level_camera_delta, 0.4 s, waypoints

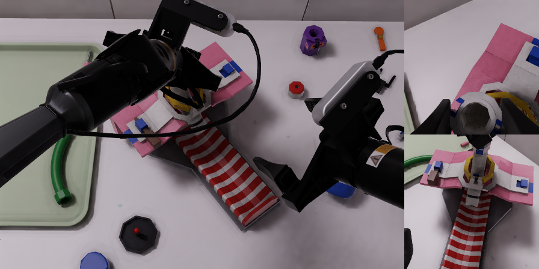R 104 601 284, -58 59 57, 66 -7 74, 98. L -53 649 435, 10 80 59, 92 16 -37, 34. Camera 864, -1 90 43, 100 1 0

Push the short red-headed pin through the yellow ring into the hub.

R500500500500500500501 L503510502494501495490
